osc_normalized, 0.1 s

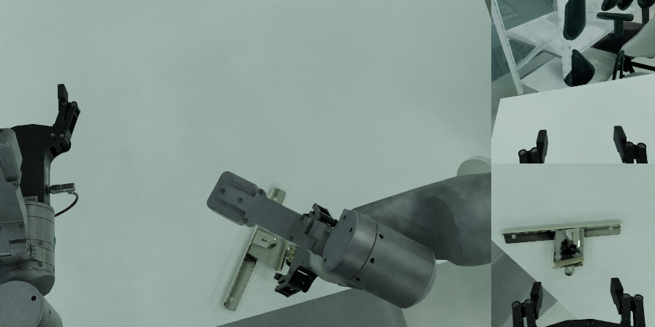R 232 -27 100, 18 18 -97, 76 -65 2, 71. L 466 228 182, 95 -14 -27, -14 -99 0, 71. Camera 172 54 1022, 19 -5 -98, -26 -96 0

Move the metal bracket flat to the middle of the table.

[0.000, 0.006, -0.009, -0.017, 0.003, 0.013, -1.00, 0.000, 0.000, 0.000, 0.000, 0.000, 0.000, -1.00]
